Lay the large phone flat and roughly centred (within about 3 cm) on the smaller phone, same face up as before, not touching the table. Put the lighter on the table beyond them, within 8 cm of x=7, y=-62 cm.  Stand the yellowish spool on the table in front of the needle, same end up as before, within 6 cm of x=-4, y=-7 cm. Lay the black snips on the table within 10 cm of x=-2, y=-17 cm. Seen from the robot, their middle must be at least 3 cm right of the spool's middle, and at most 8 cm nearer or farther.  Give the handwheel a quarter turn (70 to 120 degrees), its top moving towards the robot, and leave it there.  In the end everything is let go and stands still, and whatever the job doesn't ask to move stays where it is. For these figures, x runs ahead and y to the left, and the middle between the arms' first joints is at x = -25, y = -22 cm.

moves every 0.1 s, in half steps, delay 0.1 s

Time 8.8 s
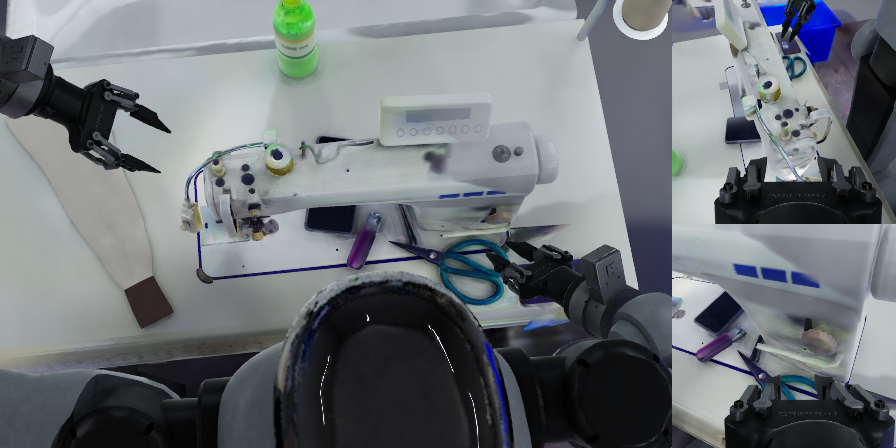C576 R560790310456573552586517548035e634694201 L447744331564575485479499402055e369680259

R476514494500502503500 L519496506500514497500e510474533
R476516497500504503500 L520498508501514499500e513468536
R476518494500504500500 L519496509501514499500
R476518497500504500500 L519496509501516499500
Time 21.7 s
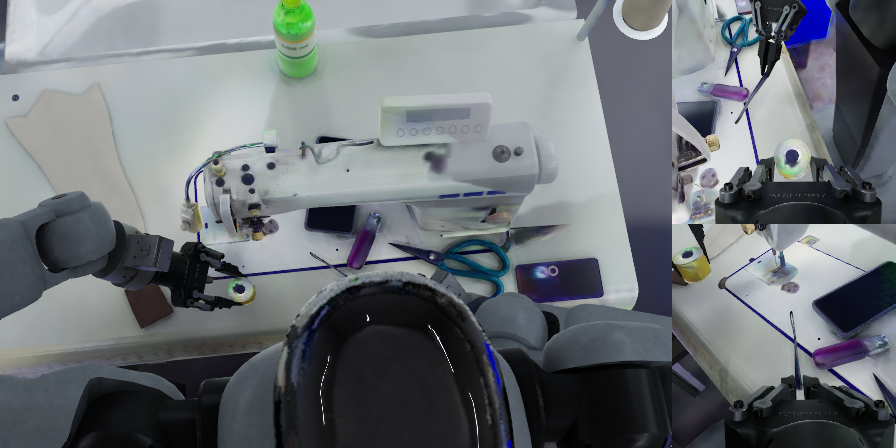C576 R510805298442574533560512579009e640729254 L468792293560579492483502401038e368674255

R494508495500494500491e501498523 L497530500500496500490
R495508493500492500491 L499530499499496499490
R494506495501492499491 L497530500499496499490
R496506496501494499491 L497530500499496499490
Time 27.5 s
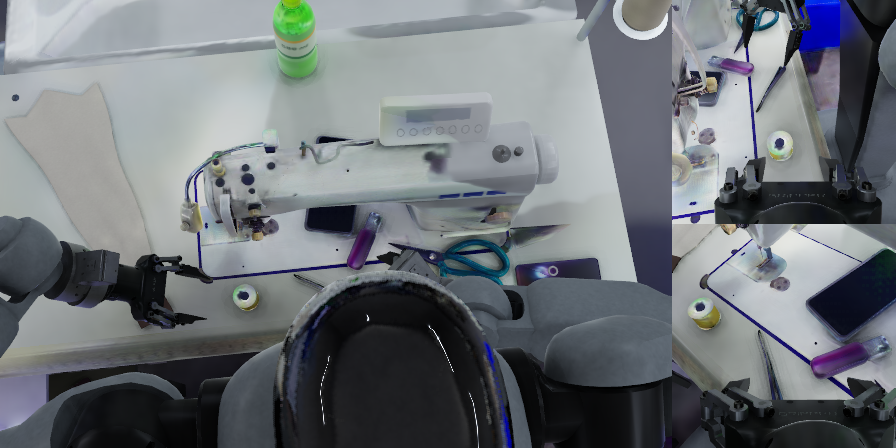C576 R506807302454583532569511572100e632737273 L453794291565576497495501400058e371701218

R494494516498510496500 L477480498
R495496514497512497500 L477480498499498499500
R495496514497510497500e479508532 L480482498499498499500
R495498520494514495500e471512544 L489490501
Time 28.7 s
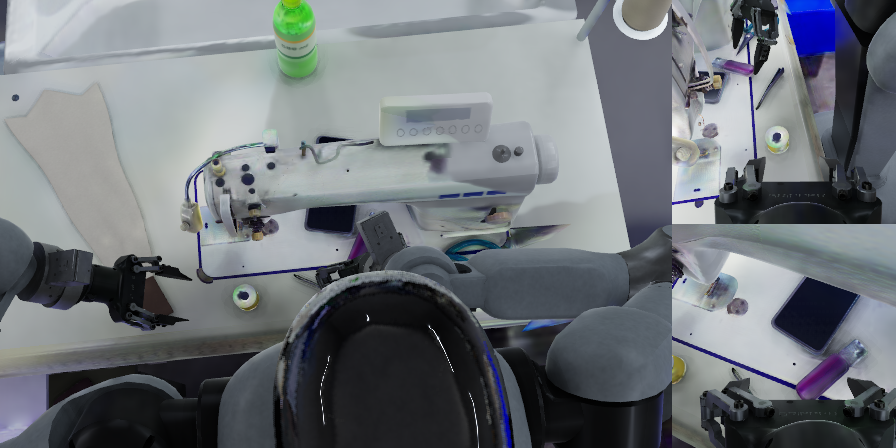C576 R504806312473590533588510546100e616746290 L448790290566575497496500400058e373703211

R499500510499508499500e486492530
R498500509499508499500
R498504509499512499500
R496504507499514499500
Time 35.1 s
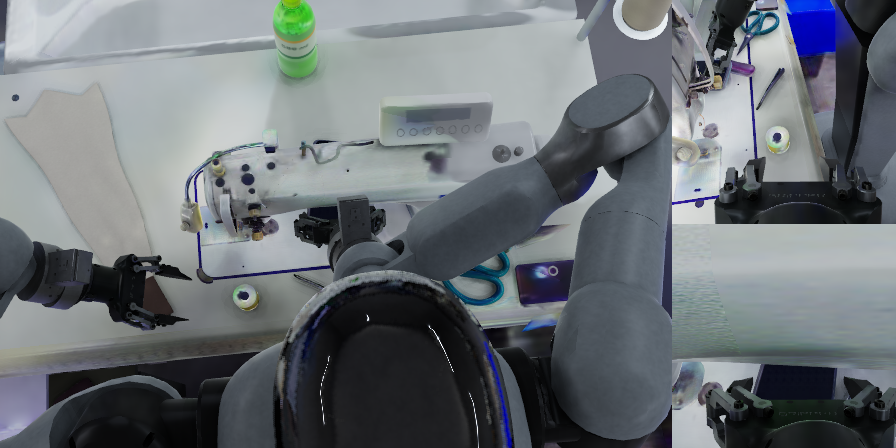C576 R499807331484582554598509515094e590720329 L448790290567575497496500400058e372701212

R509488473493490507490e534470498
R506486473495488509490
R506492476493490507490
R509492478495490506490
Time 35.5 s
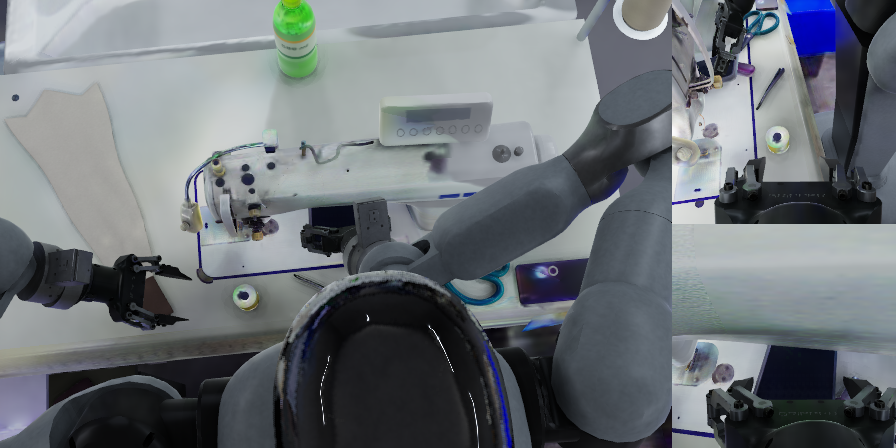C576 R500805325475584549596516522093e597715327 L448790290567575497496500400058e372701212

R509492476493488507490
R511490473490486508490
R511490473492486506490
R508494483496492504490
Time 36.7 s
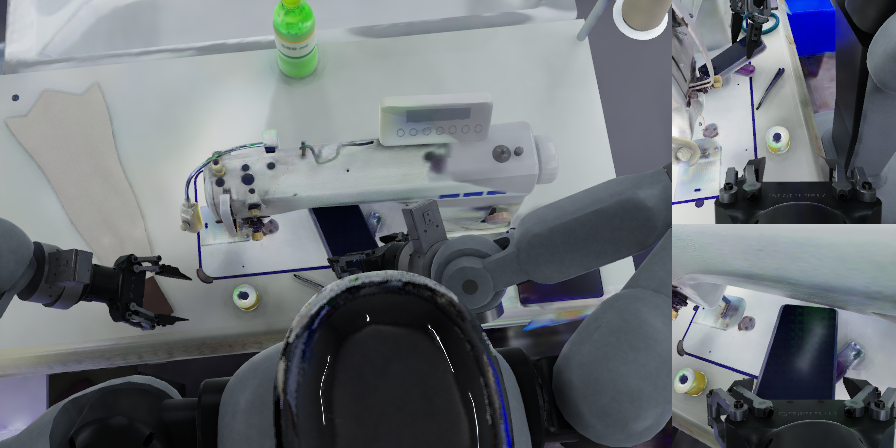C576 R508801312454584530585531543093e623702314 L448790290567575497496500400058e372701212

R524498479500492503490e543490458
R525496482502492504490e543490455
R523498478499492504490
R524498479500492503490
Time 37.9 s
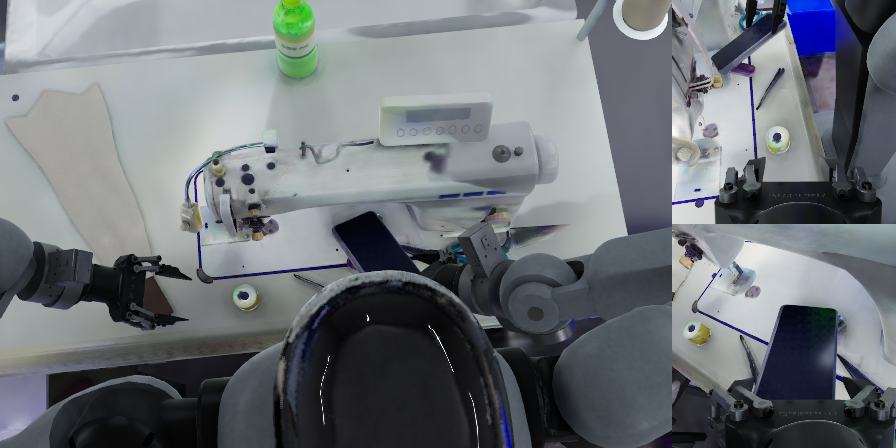C576 R522799303445579526574532559093e642694289 L448790290567575497496500400058e372701212

R521500486
R522504488503494500490
R523504486504490498490
R529506486501490499490
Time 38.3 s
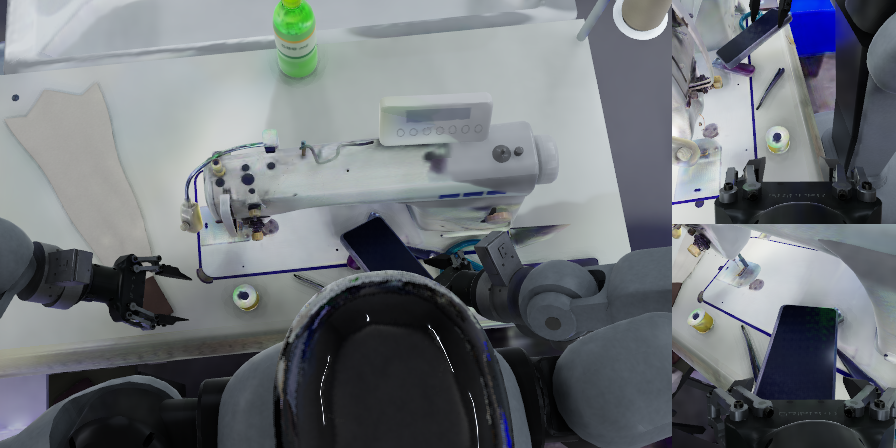C576 R525799300443578525571531563093e645692280 L448790290567575497496500400058e372701212

R528504487503490500490
R531506490506490500490
R531506487504490498490
R521506492
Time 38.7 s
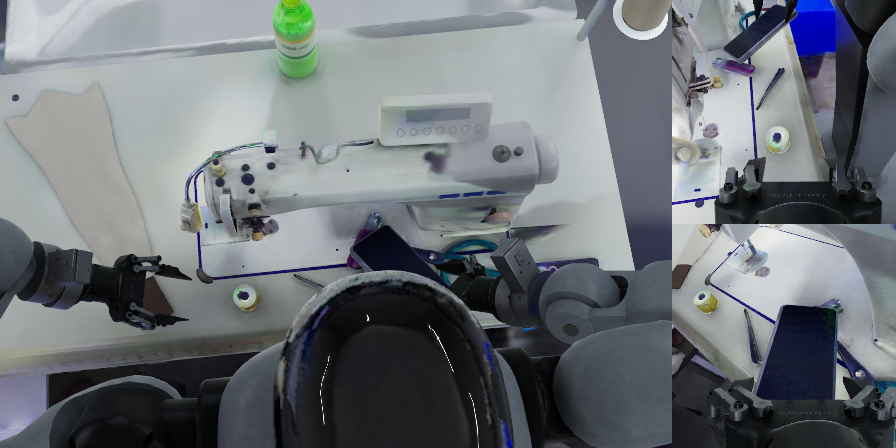C576 R531800297441578522565529570093e649690269 L448790290567575497496500400058e372701212

R518504495501494499490
R522506490503488500490
R531508493504488498490
R532508491503488497490
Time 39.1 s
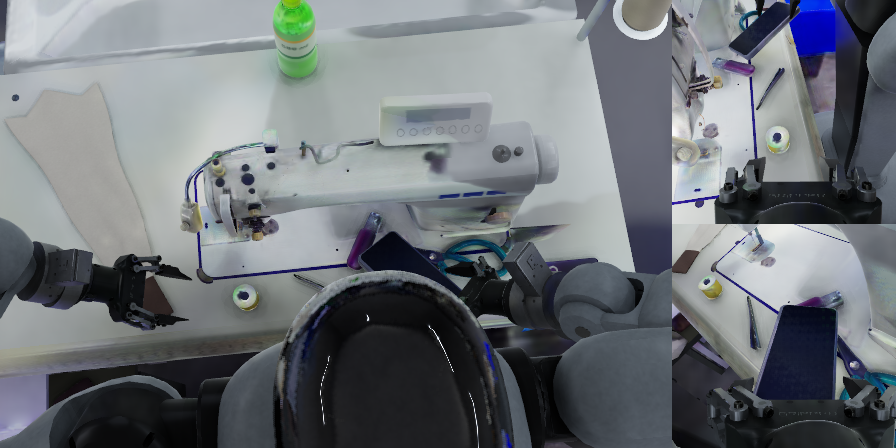C576 R535801295440578519560527575093e650689260 L448790290567575497496500400058e372701212

R528506493503488497490
R520504499503494500490
R521504500501494499490
R525506499503490497490e500492479
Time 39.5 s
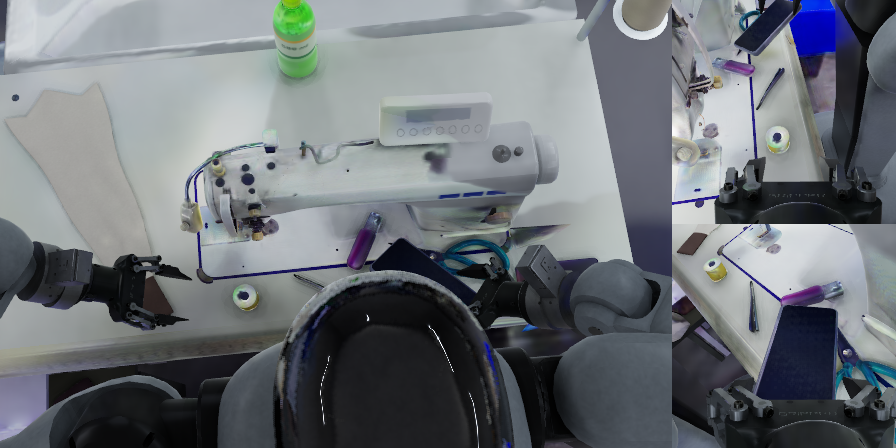C576 R540802294440579516554525580093e650688251 L448790290567575497496500400058e372701212

R530506503504490498490e499492477
R530506497501488499490
R531506498503488497490
R526506502503492497490
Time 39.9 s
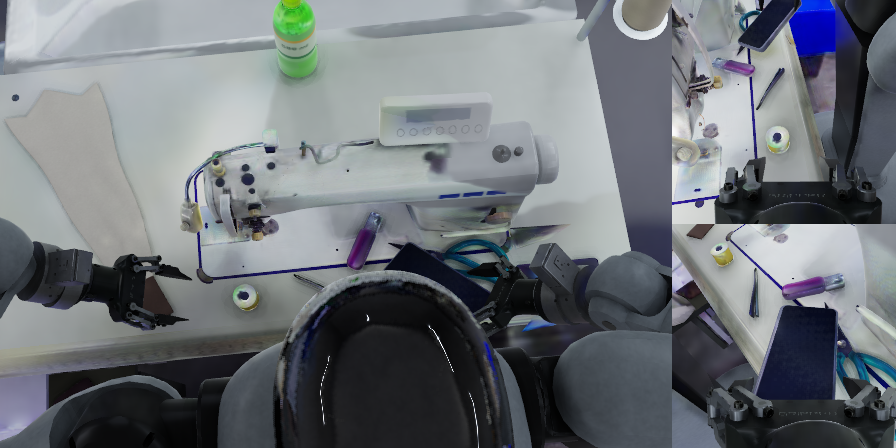C576 R545802293440579512547522585093e650687246 L448790290567575497496500400058e372701212

R526506502501492499490
R528504501501490499490
R533504505504490498490
R530504506504490498490
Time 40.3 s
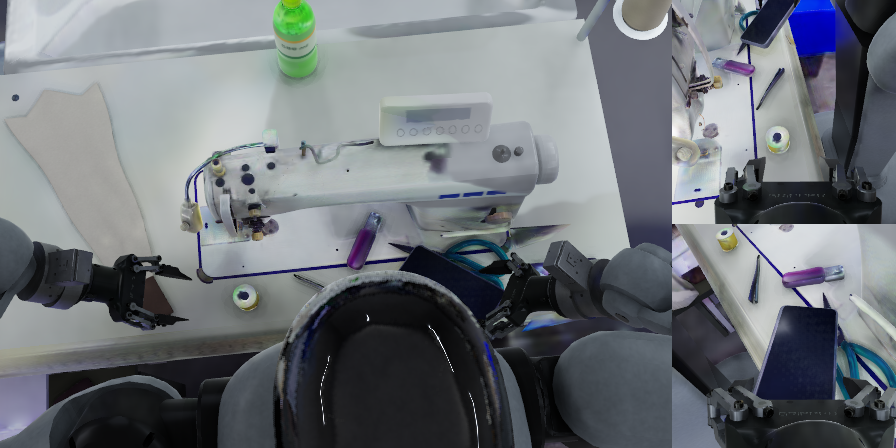C576 R551803294441580509541520589093e650686243 L448790290567575497496500400058e372701212

R530504503503490497490
R530504503501490499490
R524504503501492499490
R527504506501494499490
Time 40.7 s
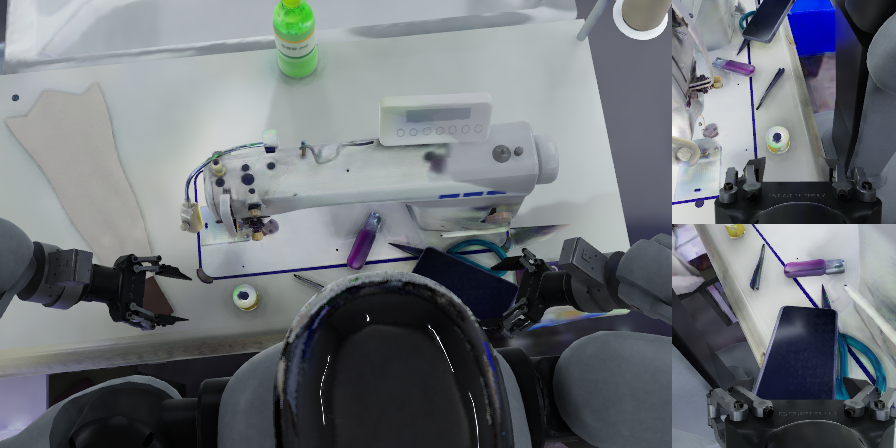C576 R556804294441581506534518592093e650686240 L448790290567575497496500400058e372701212

R527502503501492499490
R531504507503490497490e500490503
R530504506503490500490e502490507
R530506503501490499490
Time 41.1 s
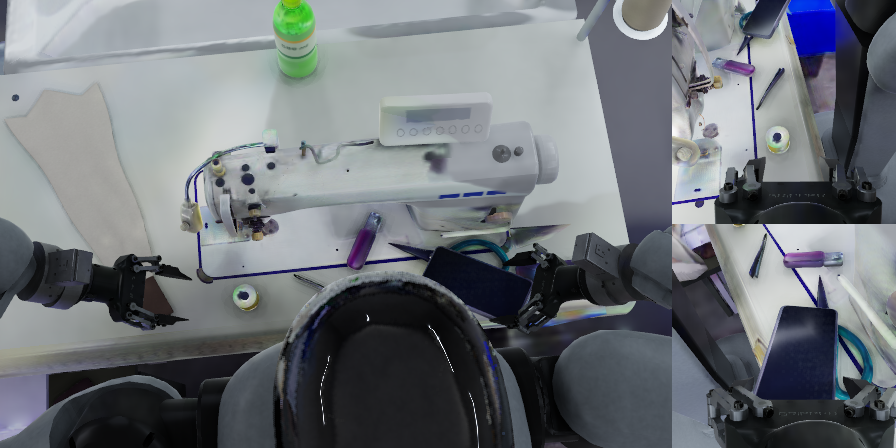C576 R562804295442581504528516595093e649685239 L448790290567575497496500400058e372701212

R533506503501490499490
R531504504503490497490
R531504504503490497490
R531504504501490499490
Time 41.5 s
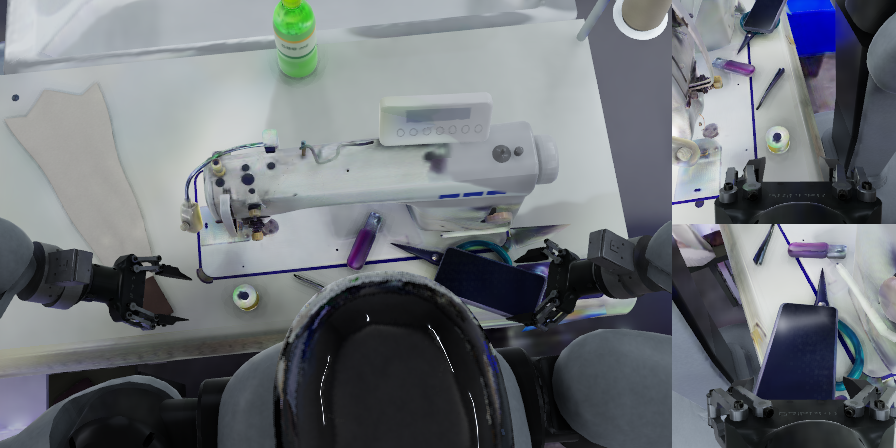C576 R567804296442582501521514597093e649684240 L448790290567575497496500400058e372701212

R531504507501490499490
R531504507504490498490
R531504507504490498490
R531504504501490499490
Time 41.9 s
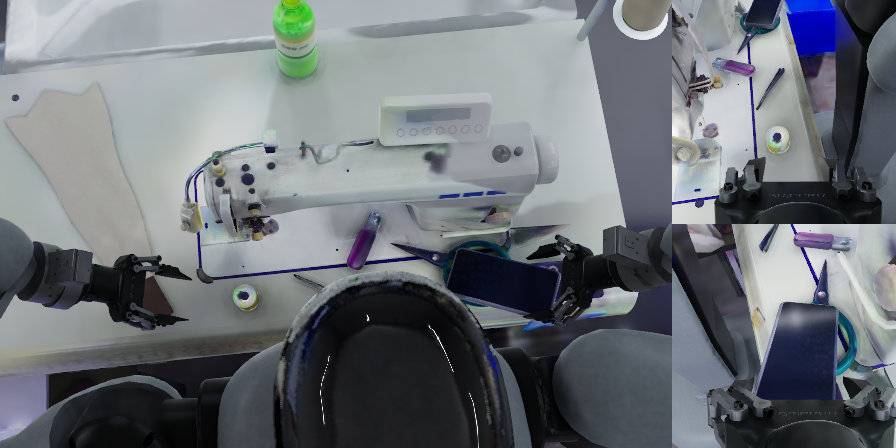C576 R573805297443582498513511598092e649685239 L448790290567575497496500400058e372701212

R526502504501492499490
R524504506503490500490
R526504504501488501490e501494514
R530504506501490499490
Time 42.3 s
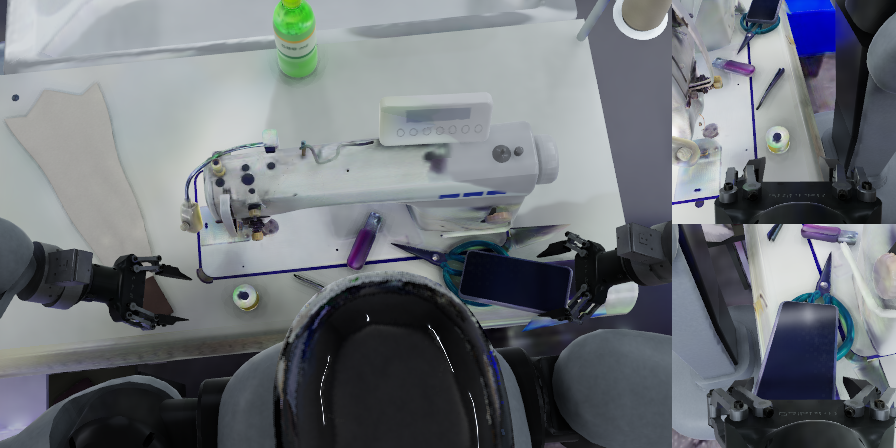C576 R578805298444582495506510599092e650685240 L448790290567575497496500400058e372701212

R533504503501488499490
R533504503503488500490
R533504505503488500490
R520504502500494500490
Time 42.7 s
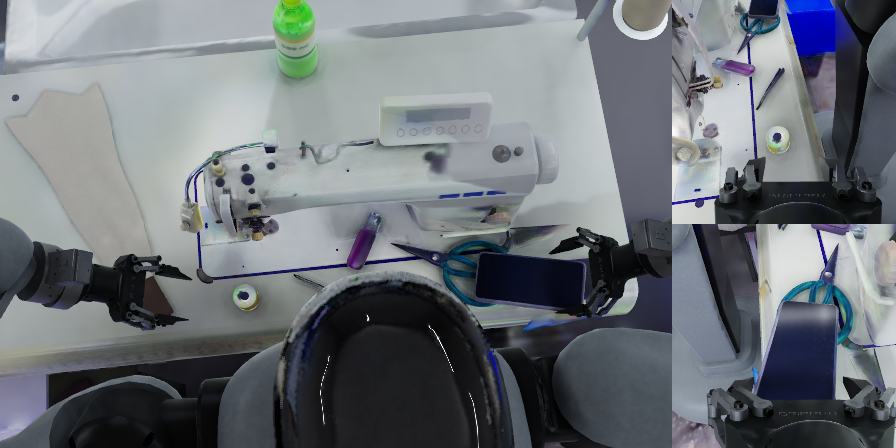C576 R584806299444583492497508600092e650684242 L448790290567575497496500400058e372701212

R520504505501494501490
R524504503501490501490
R531506504501488501490
R530504506501488501490
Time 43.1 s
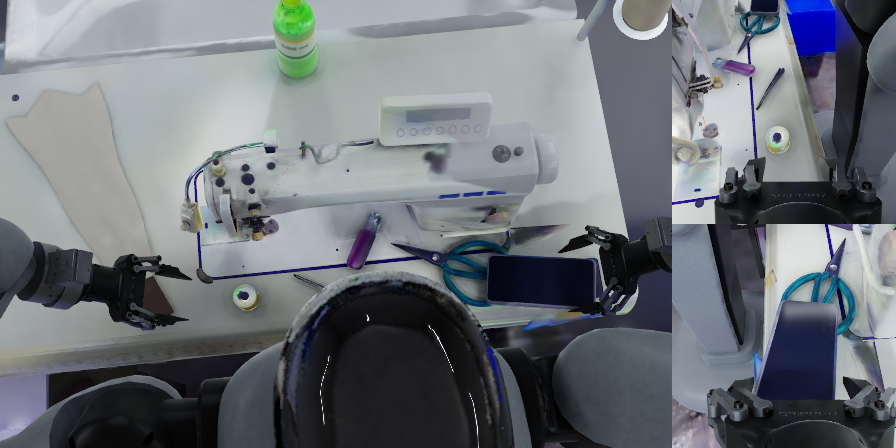C576 R588806299444582489491507599092e650685243 L448790290567575497496500400058e372701212

R531506507503490500490
R529504507503490500490
R520504502501494501490
R519504503501494501490
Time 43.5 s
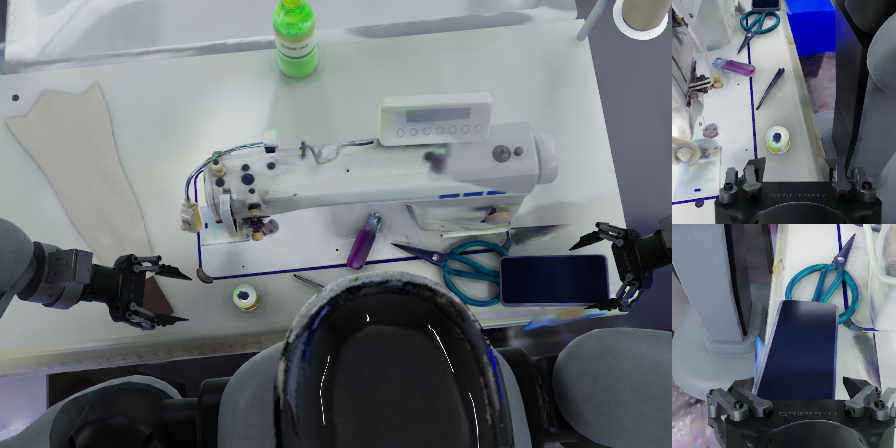C576 R594807301444582487484504599092e650685245 L448790290567575497496500400058e372701212

R520504502500492503490
R520504502499492501490
R519504503500494500490
R516504503501496501490
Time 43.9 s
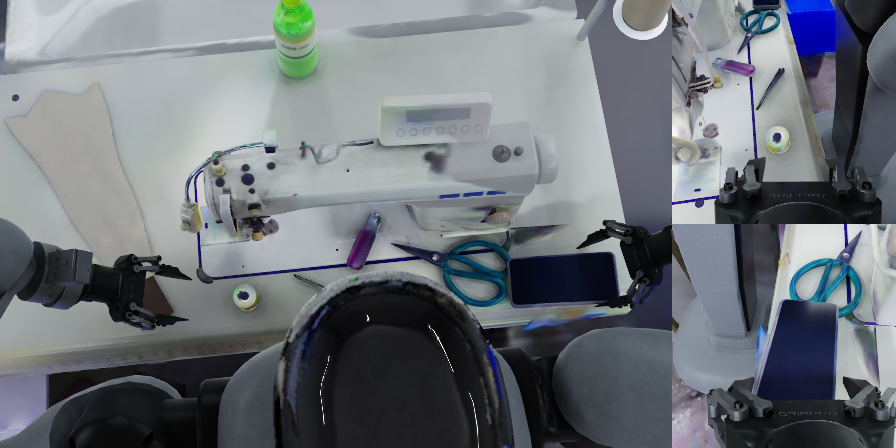C576 R597807301444581485478504598092e650686247 L448790290567575497496500400058e372701212

R514504502501496501490
R514504499500496503490
R510502498
R507506498
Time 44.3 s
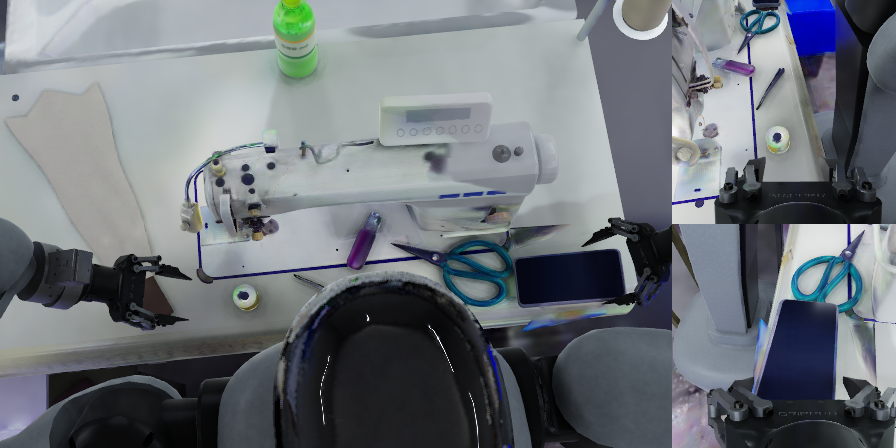C576 R600807302444581484476502597092e650686249 L448790290567575497496500400058e372701212

R500510497
R498512496
R500512494
R501512496
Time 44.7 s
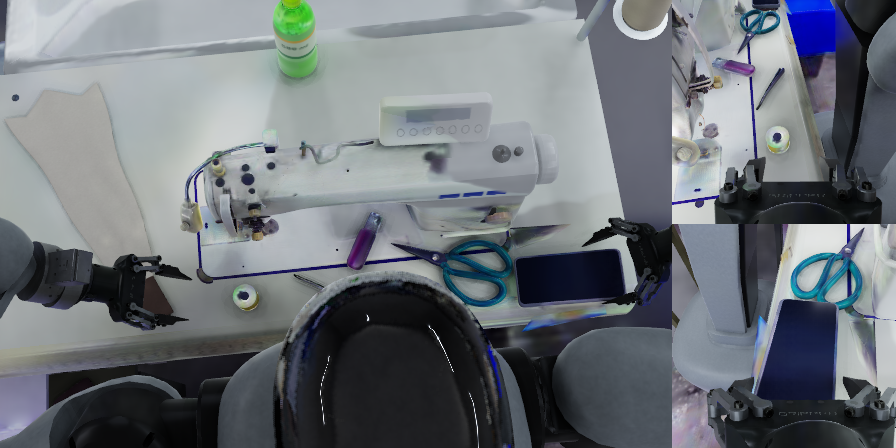C576 R600809302443581484476502597092e650686250 L448790290567575497496500400058e372701212

R503512494
R503512494
R503510494
R503510494
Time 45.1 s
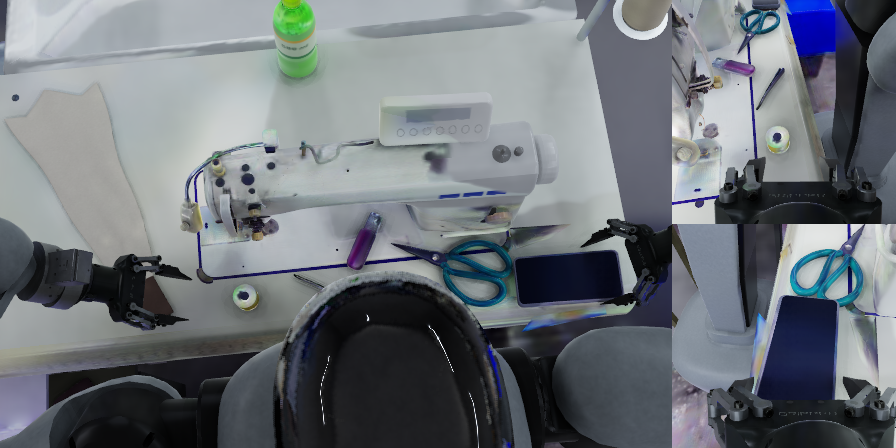C576 R600811302443581484476502597092e650687251 L448790290567575497496500400058e372701212

R503512494
R503512494
R503508494499498499514
R503506494499498499510
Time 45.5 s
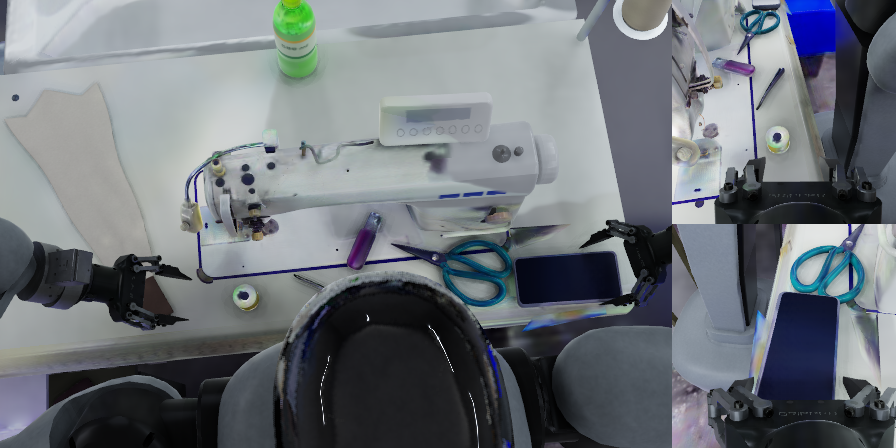C576 R600812302443581484475502597092e650687253 L448790290567575497496500400058e372701212

R501504496499498499508
R501502496
R501502496
R501502496
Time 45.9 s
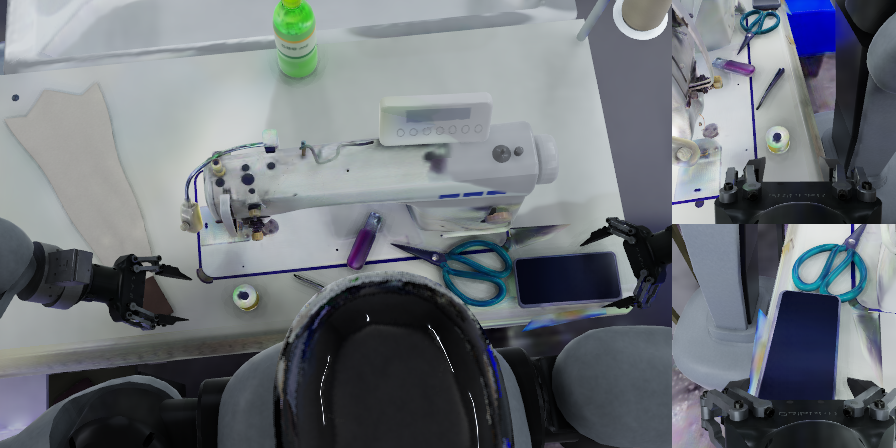C576 R600812302444581483475502597100e650687253 L448790290567575497496500400058e372701212

R500502497
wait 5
R501492499
R503484500
R503474506
R502470507
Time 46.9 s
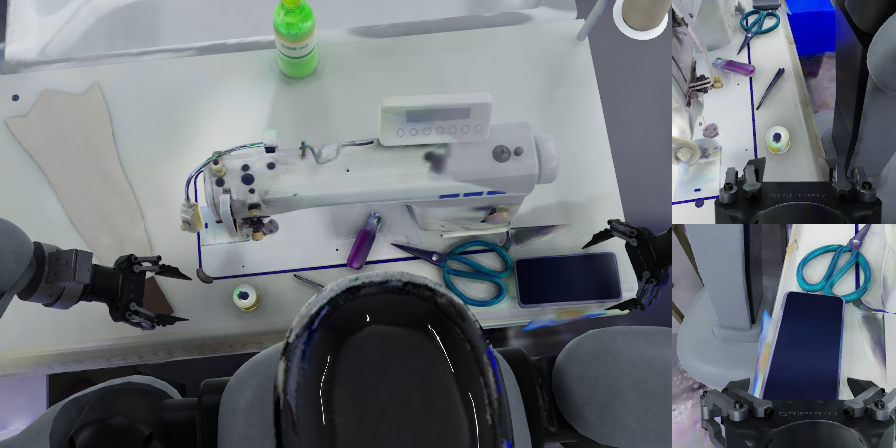C576 R601811301444581482474504597100e650687252 L448790290567575497496500400058e372701212

R500472506
R486484506501506501460
R473492506503512500460
R468494503501514499460
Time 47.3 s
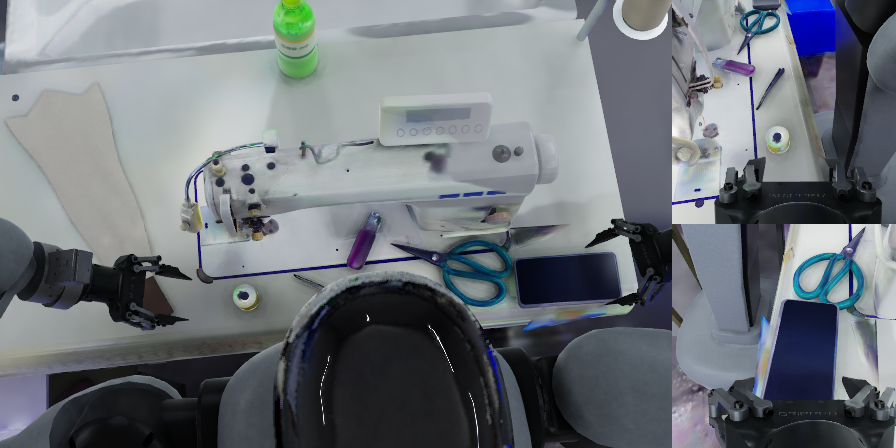C576 R600807302444581484477503597081e650686248 L448790290567575497496500400058e372701212

R467494500500512500476
R476494500501506501488
R477496498500508500495
R473498500500512497500
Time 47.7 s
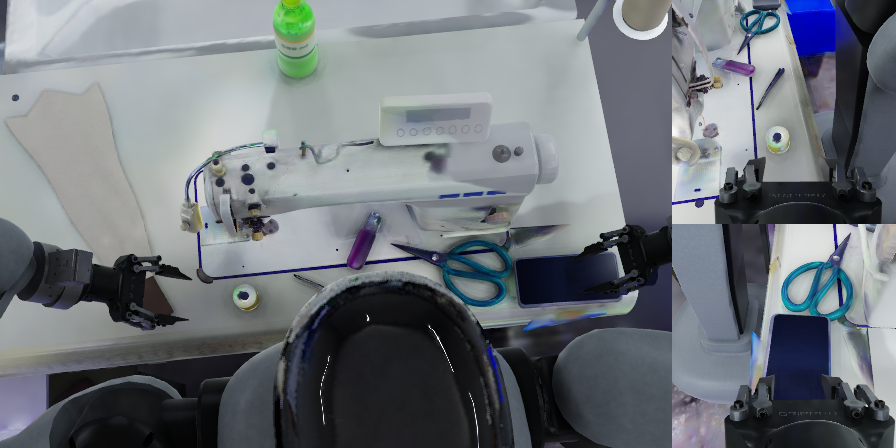C576 R595806302444582489485503599049e650685245 L448790290567575497496500400058e372701212

R466496499500512500500
R466494499500512500500
R469496499501512499500
R466494499500512500500
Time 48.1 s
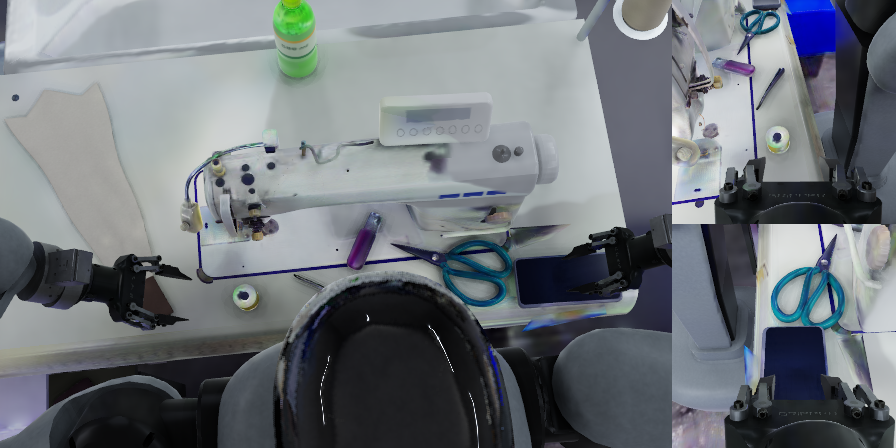C576 R589806303445583494494503600048e650685243 L448790290567575497496500400058e372701212

R479496497500508500500e500490500
R477496498500508500500e499488501
R473498500499510499500
R467496500500512500500
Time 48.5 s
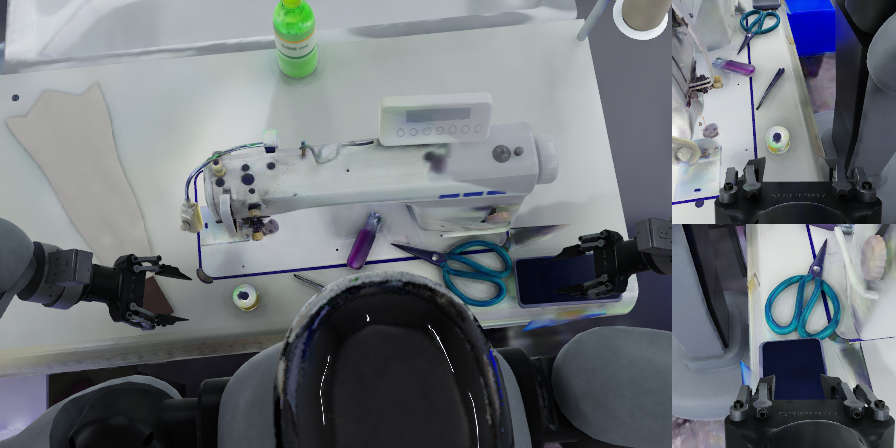C576 R585806302446584498501503600048e650683242 L448790290567575497496500400058e372701212

R466494502501512499500
R467496497499512499500
R466494499500512500500
R469496499500514500500
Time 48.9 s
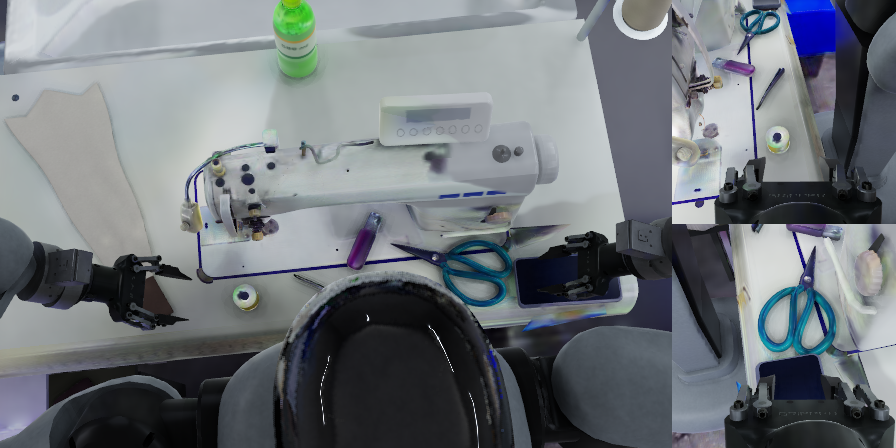C576 R579806303447585502510503599048e650683241 L448790290567575497496500400058e372701212

R467496497499514499500
R467498497499512499500
R464496497499512499500
R464498497499512499500
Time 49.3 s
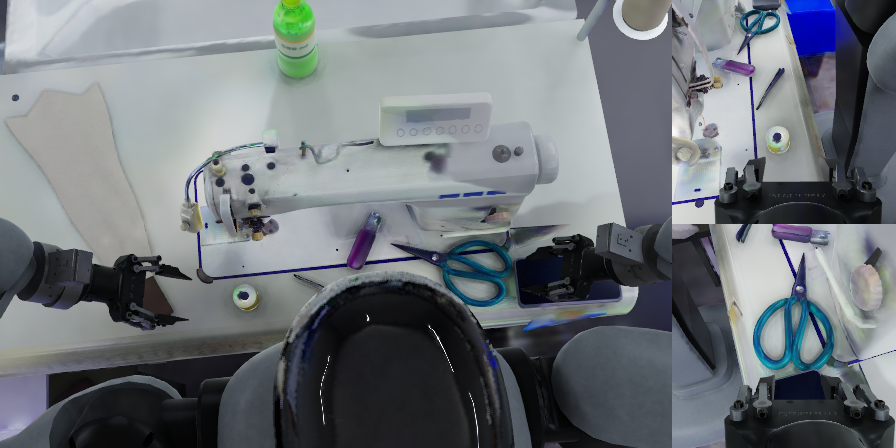C576 R573806303449586507520503598048e650683241 L448790290567575497496500400058e372701212

R467496497500510500500
R469498499497512500500
R469498499497514500500
R466496499499512499500
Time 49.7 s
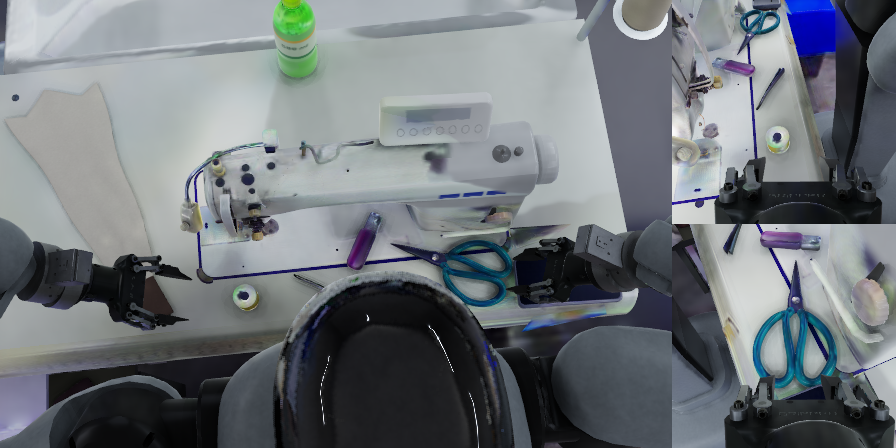C576 R568806303451587511529504596048e650683243 L448790290567575497496500400058e372701212

R466496499499512499500e501500523
R465496500499512499500e503500527
R473498497499510499500
R472498499500510500500
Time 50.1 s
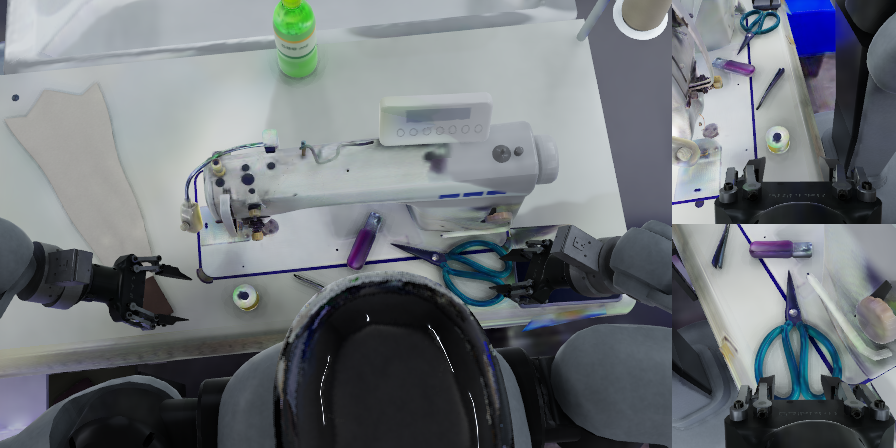C576 R562806303454588515538505592048e650683247 L448790290567575497496500400058e372701212

R470500500499512499500
R466498496496512499500
R466496499497514500500
R466498502499514499500
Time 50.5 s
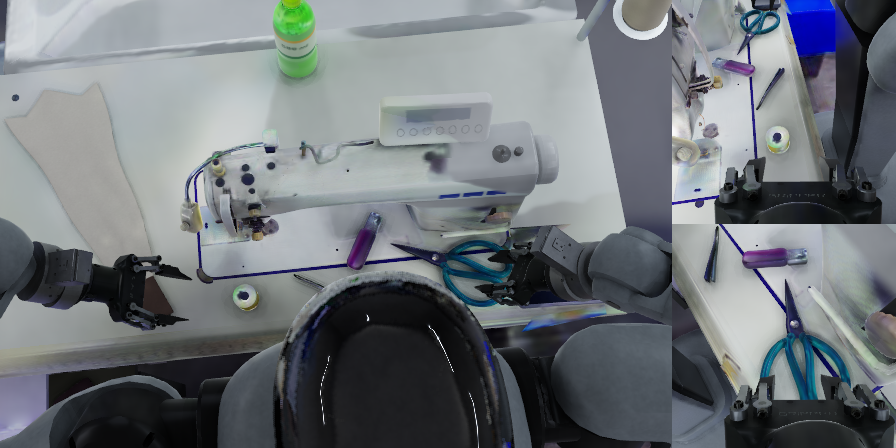C576 R557806303457589518547505588048e650685251 L448790290567575497496500400058e372701212

R477498498499508499500
R476498497497508500500
R475500501496514499500
R466498499496514499500
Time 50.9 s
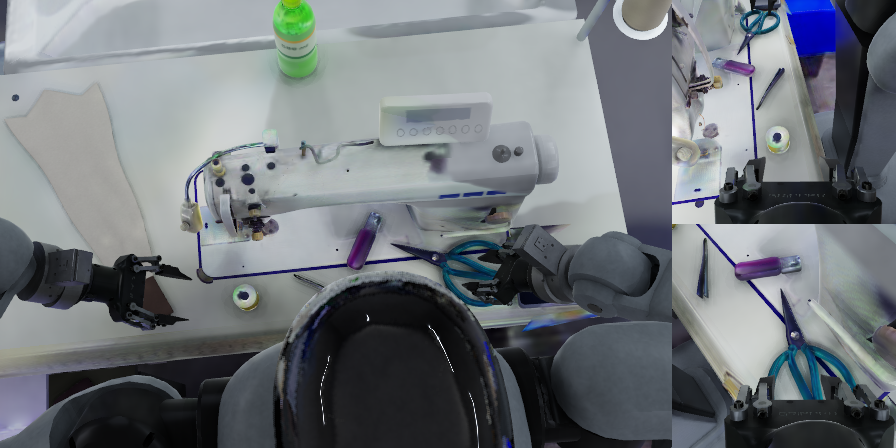C576 R552806304460589520555506583048e650688257 L448790290567575497496500400058e372701212

R464498497499514499500
R469498496499512499500
R469498496496512499500
R467498500496514499500
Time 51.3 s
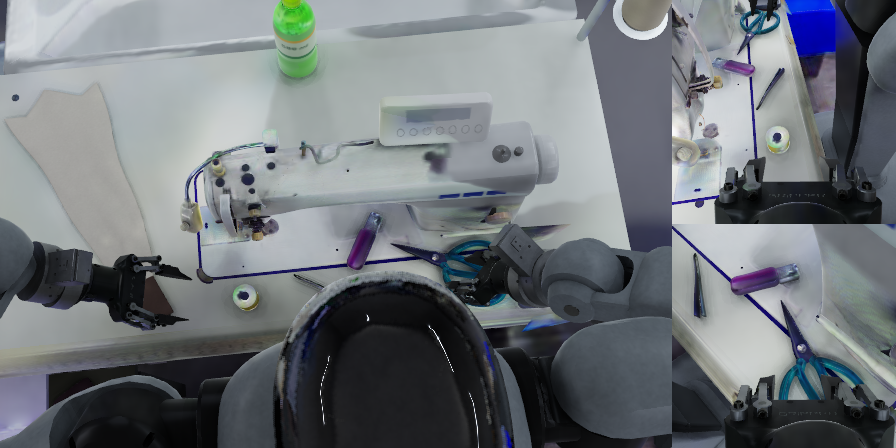C576 R547806304464591522564506577048e649692266 L448790290567575497496500400058e372701212

R466498502497516500500
R465498500497516500500
R473498500497510500500
R472496501497512500500
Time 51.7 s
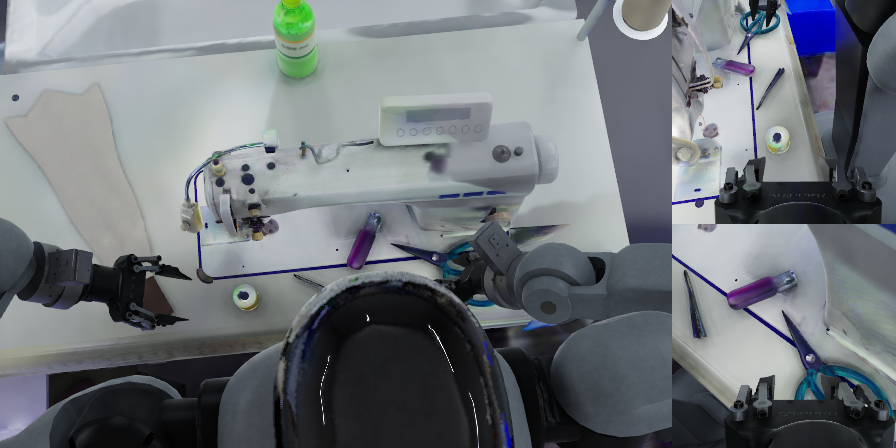C576 R541806304468592524572507569048e646698276 L448790290567575497496500400059e372701212

R475498504496518499500
R466496502496518502500
R469498504497516500500
R469498502496518502500
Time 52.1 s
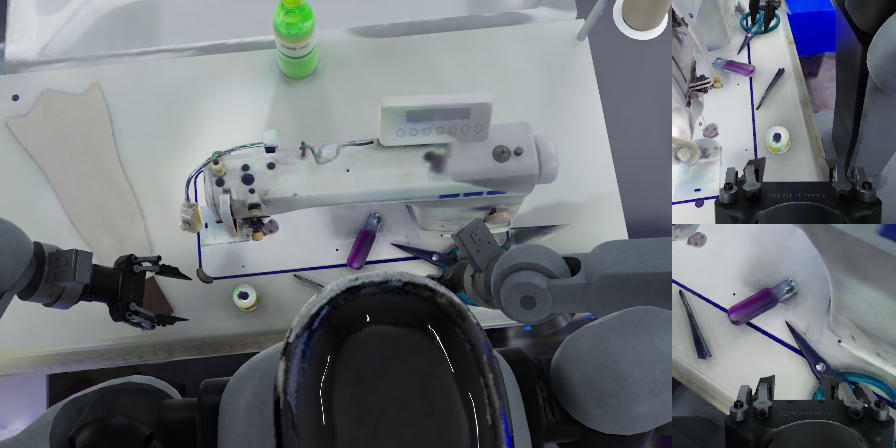C576 R536806305472593525580508559048e642703285 L448790290567575497496500400059e372701212

R468498503496520502500
R468498503494520500500
R475498504497516500500
R476498505497518500500e474540520
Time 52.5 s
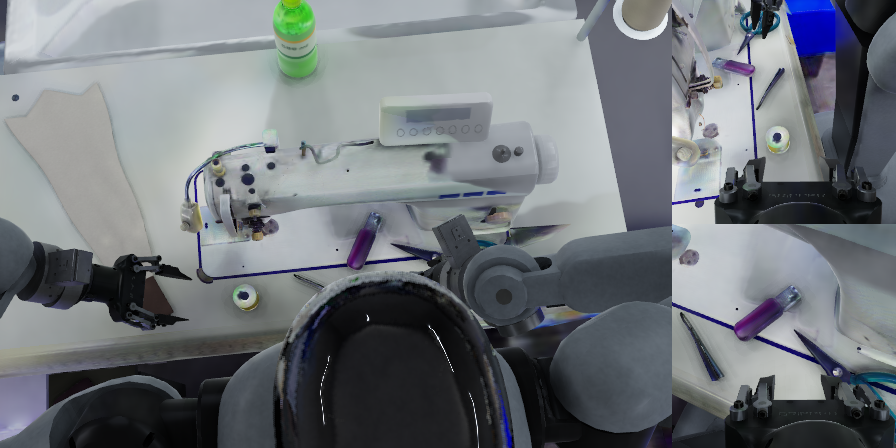C576 R530806305475594525588510547048e636711293 L448790290567575497496500400059e372701212

R473500503494522500500e470546521
R466500504494524503500
R480500504497514500500
R480500504497514500500
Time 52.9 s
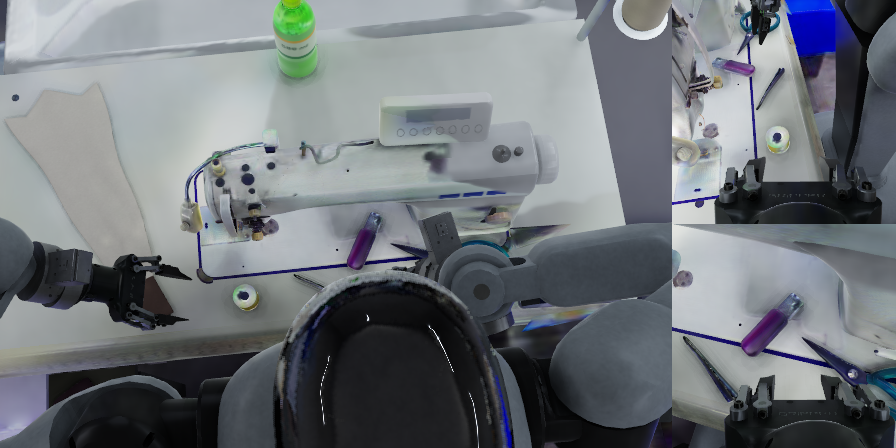C576 R525806305479594526594512533048e629720299 L448790290567575497496500400059e372701212

R475500504496524502500
R470500503494524503500
R472500501493522502500
R476500505496522502500
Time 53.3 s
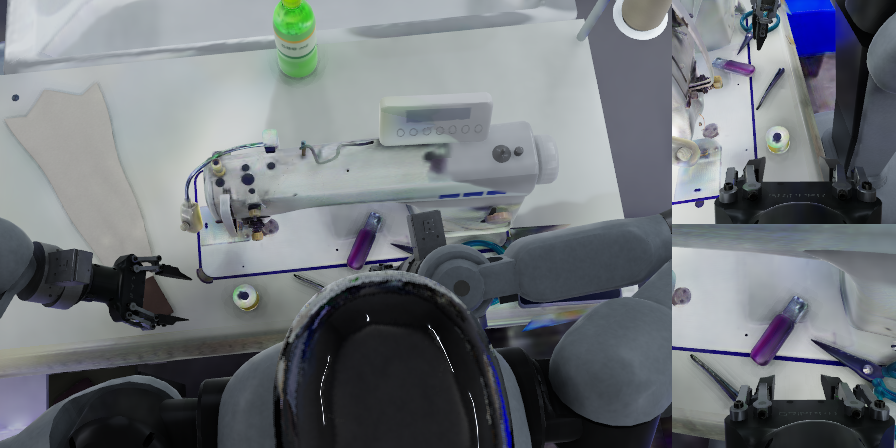C576 R521806305482595525597513519048e624725302 L448790290567575497496500400059e372701212

R476498505496520502500
R480500501496518502500e469502531
R482500502497516503500e470494533
R486500504497512500500
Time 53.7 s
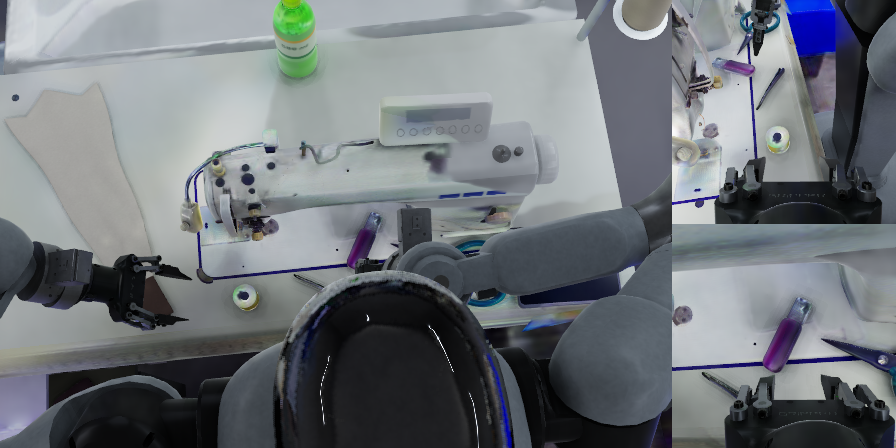C576 R516806306484596525599516503048e617729307 L448790290567575497496500400059e372701212

R489500503497512500500
R487500505499512501500
R490502502497512500500e477486528
R490500502497510500500e476476535
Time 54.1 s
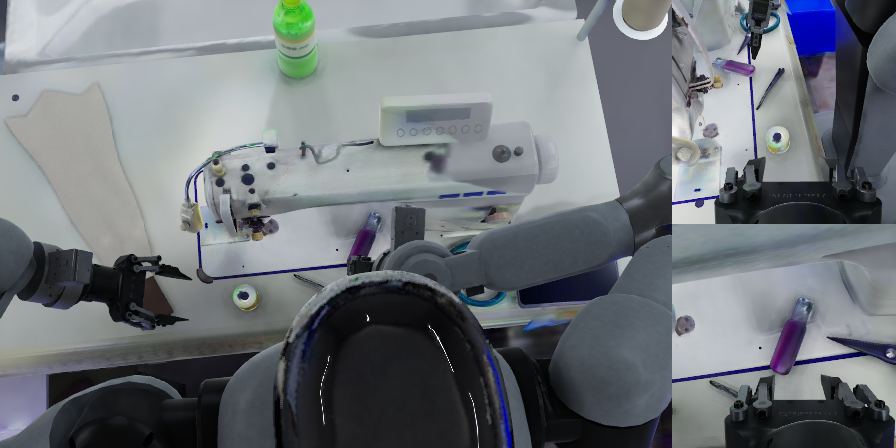C576 R513806305486596524599516494048e613729311 L448790290567575497496500400059e372701212

R493498507500506500500
R494500503499508501500
R493502502499510501500e483486522
R492502500497510500500e477482528
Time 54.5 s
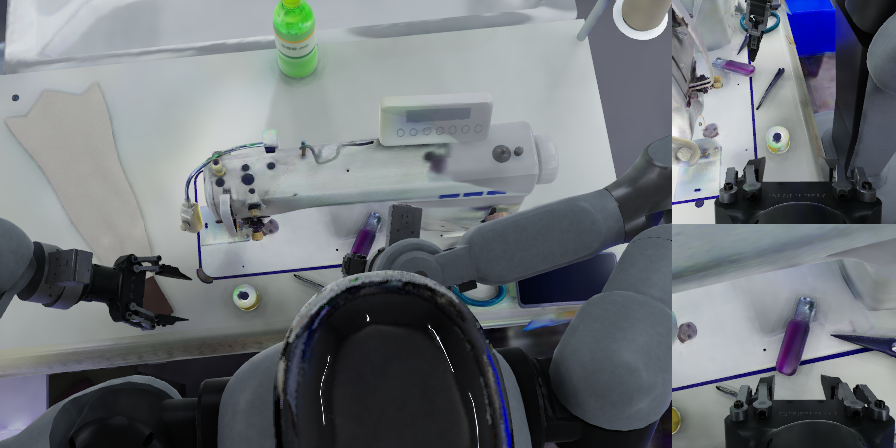C576 R512806306486596524598517489048e609727314 L448790290567575497496500400059e372701212

R492500503497508500500
R492500503499510501500
R490500505499510501500
R490500502499510501500e481492515
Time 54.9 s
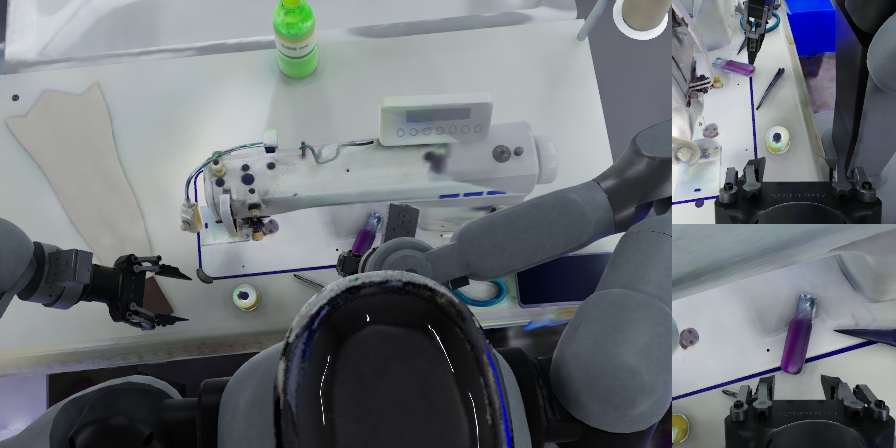C576 R510806306487596523597518483048e606726318 L448790290567575497496500400059e372701212

R492500503499510501500e481490518
R494500503
hold
hold
